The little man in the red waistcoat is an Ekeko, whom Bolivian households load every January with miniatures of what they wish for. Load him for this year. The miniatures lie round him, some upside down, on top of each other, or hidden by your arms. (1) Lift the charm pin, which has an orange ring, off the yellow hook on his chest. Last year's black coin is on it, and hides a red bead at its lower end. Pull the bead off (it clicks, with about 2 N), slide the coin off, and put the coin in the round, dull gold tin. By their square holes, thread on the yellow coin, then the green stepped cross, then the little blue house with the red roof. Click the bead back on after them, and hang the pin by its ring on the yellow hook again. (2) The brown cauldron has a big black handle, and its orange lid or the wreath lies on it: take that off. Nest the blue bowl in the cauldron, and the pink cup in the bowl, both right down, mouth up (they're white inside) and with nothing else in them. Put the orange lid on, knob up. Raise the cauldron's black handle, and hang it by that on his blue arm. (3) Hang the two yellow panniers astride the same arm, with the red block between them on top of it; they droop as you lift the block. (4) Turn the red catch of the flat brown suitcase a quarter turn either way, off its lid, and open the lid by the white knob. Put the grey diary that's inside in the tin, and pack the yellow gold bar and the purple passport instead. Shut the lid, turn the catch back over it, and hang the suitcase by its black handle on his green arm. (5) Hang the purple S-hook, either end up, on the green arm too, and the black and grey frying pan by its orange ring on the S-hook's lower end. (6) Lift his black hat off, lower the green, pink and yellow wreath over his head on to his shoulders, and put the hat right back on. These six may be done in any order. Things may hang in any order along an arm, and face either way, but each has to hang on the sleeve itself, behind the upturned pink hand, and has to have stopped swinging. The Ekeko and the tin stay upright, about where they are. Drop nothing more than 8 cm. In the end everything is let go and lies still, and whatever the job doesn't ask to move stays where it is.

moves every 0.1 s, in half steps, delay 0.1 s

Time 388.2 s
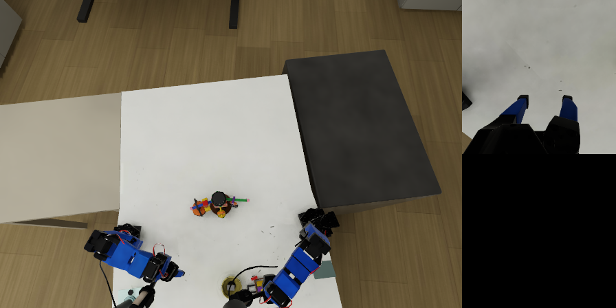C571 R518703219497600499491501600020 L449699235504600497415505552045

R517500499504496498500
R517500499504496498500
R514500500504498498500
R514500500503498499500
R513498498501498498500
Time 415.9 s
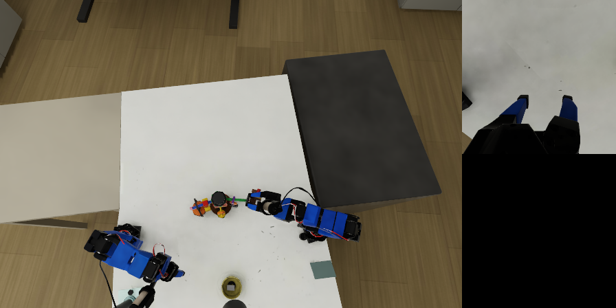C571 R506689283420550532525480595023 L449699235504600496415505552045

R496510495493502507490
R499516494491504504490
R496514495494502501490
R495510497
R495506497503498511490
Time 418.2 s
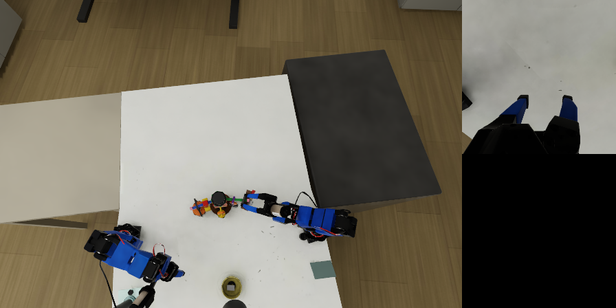C571 R503690283408518534532489594023 L449699235504600496415505552045

R489500503502500527490
R493502500502500513490
hold
hold
hold
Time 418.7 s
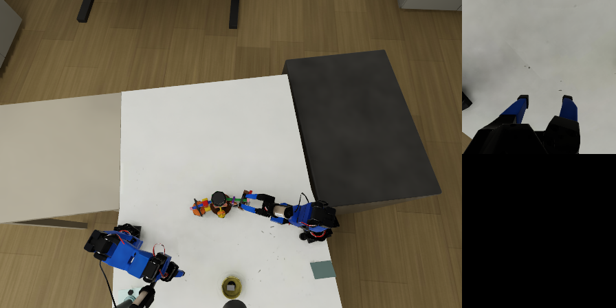C571 R502691283406506534534493594023 L449699235504600496415505552045

hold
R500502500500500500514
R500502500500500500511
R500498500500500500509
hold
hold
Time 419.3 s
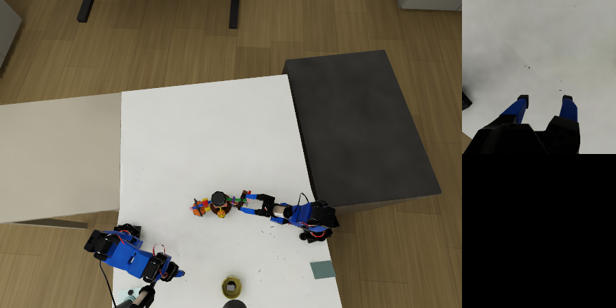C571 R502691283406507534533493594032 L449699235504600496415505552045

hold
hold
R510500506499504494500
R518500513496508488500
R522492509492508479500
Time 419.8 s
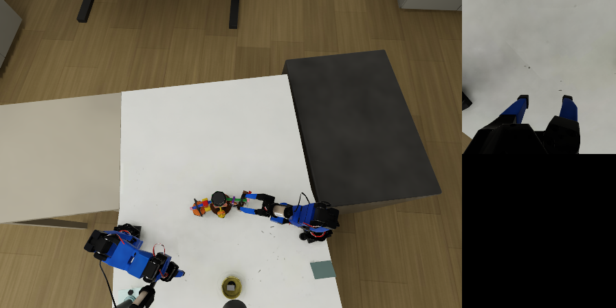C571 R502690283406508534534493594032 L449699235504600496415505552045

R525484506490506475500
R531464500493506481500
R537446497494506487500
R535466496493504481500
R534492495491504476500
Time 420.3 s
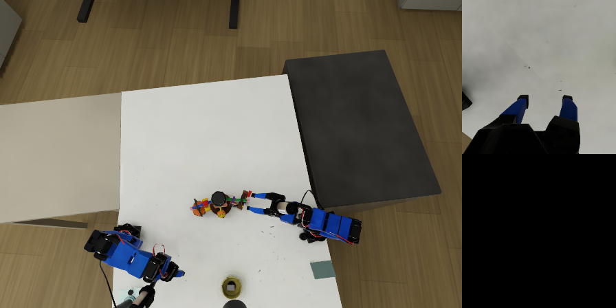C571 R509684282411531535535493594032 L449699235504600496415505552045

R520500498495504485500
R514498500496502488500
R520506498493502481500
R517504499493504484500
R511502502496502491500
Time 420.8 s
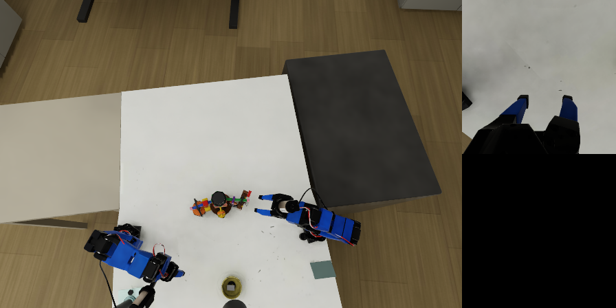C571 R514685281419548533534494594032 L449699235504600496415505552045

R509500501496502491500
R513504498496502488500
R514504500494502487500
R514504500495502485500
R512502500496502491500
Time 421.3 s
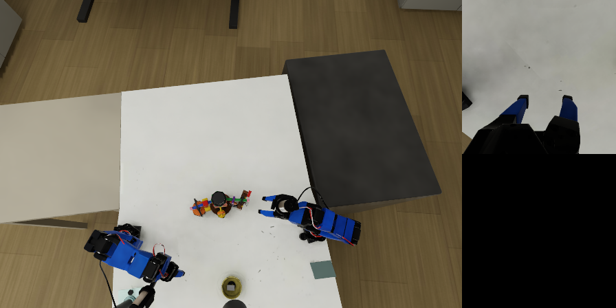C571 R517686280424557531533494594032 L449699235504600496415505552045

R506500501
R502500504
R502500504
R502500504
R502500504
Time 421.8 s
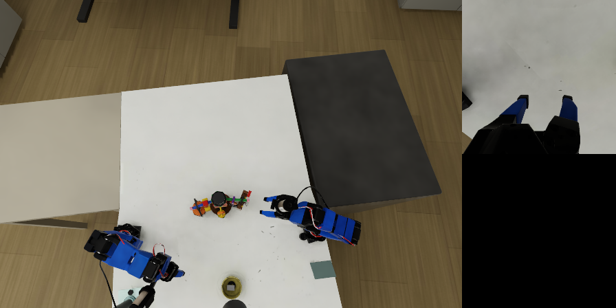C571 R518686280426560530534494594032 L449699235504600496415505552045

hold
hold
hold
hold
hold
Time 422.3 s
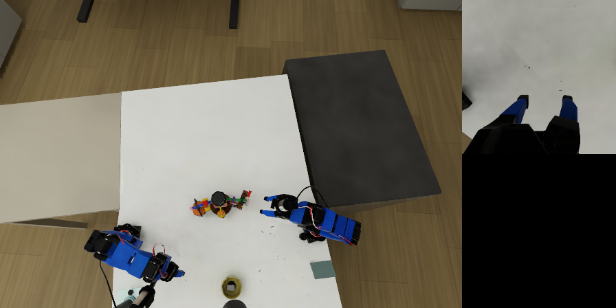C571 R518686280426560531534494594032 L449699235504600496415505552045

hold
hold
hold
hold
hold
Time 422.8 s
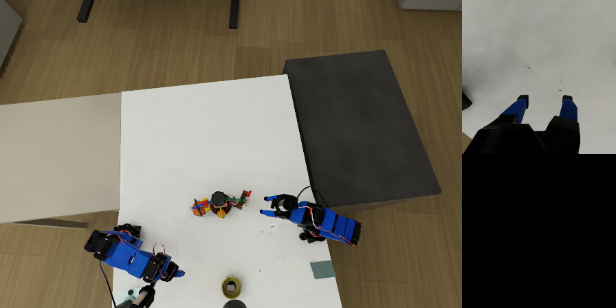C571 R518686280426560531534494594032 L449699235504600496415505552045

hold
hold
hold
hold
hold
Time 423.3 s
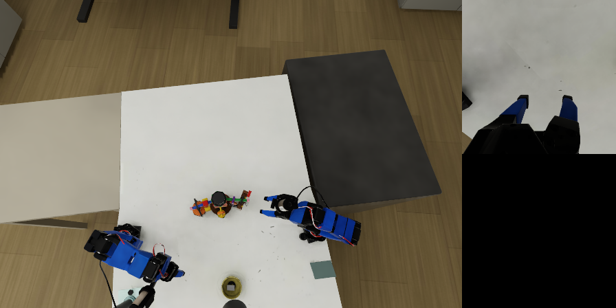C571 R518686280426560531534494594032 L449699235504600496415505552045

done
